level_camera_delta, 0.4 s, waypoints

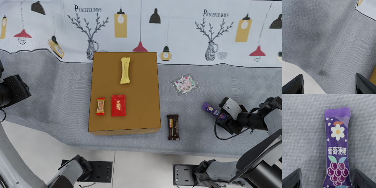R 348 772 170, -41 87 28, 62 4 79, 61. L -382 517 194, -24 87 44, 88 0 47, 60. Camera 806, 0 94 34, 100 0 0

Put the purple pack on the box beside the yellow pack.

R488519513504502498499 L500500500500500500501
